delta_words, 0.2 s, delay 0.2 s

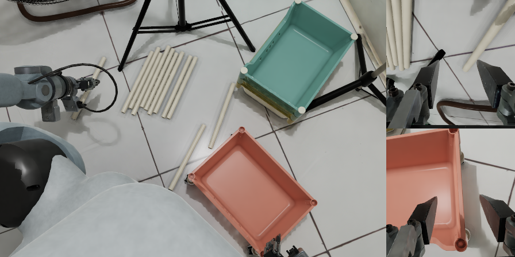R 240 988 -75, 34 83 45, 67 12 -73, 50. L -326 1101 415, 26 88 40, -97 24 9, 43. Camera 1209, 0 97 23, 100 0 0

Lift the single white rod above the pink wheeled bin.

R left 1 close 1 L left 28 down 20 near 1 tipaway 2 cw 9 tipleft 8 close 1
